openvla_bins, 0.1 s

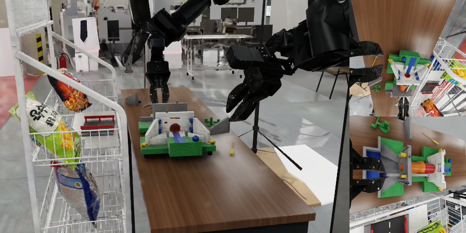R -52 -37 1337, 7 96 -28, -99 4 -11, 12. L 147 -7 986, -42 60 68, -22 -79 57, 21. Camera 438, 0 -96 -29

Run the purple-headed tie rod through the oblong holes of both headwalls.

128 129 125 128 128 128 0 128 128 128 128 128 128 59
